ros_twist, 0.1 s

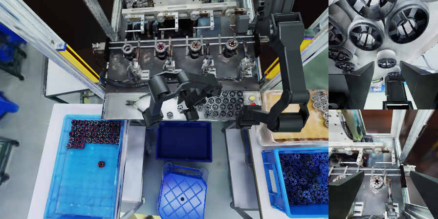R 349 -219 416, 76 2 -64, 2 -100 -1, 86. L 74 82 152, -15 53 -83, -97 -26 1, 48. Camera -187 64 1022, 28 11 -95, 3 -99 -11

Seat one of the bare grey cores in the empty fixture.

right_twist: {linear: {x: 0.000, y: 0.000, z: 0.000}, angular: {x: 0.00, y: 0.00, z: 0.00}}
right_gripper: {position: 0.086}
left_twist: {linear: {x: 0.000, y: 0.000, z: 0.000}, angular: {x: 0.00, y: 0.00, z: 0.00}}
left_gripper: {position: 0.047}
